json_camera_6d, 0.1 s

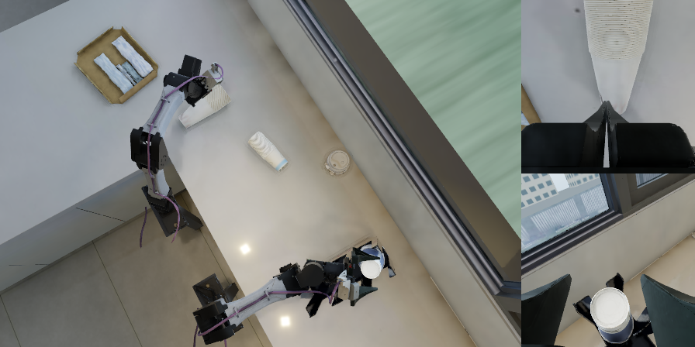R 326 287 1023, 98 7 -20, -6 100 6, 86. L -253 -291 1396, 18 -9 98, 59 81 -3, 0. Camera 1438, 0 -23 -97
{"right": {"position": [0.326, 0.287, 1.023], "rotation": [-0.200, 0.047, -0.979, -0.060, 0.996, 0.060], "gripper": 0.086}, "left": {"position": [-0.253, -0.291, 1.396], "rotation": [0.791, -0.581, -0.192, 0.586, 0.810, -0.034], "gripper": 0.000}}

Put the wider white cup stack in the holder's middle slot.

{"right": {"position": [0.326, 0.287, 1.023], "rotation": [-0.199, 0.046, -0.979, -0.060, 0.996, 0.059], "gripper": 0.087}, "left": {"position": [-0.252, -0.287, 1.395], "rotation": [0.793, -0.582, -0.179, 0.585, 0.810, -0.041], "gripper": 0.000}}
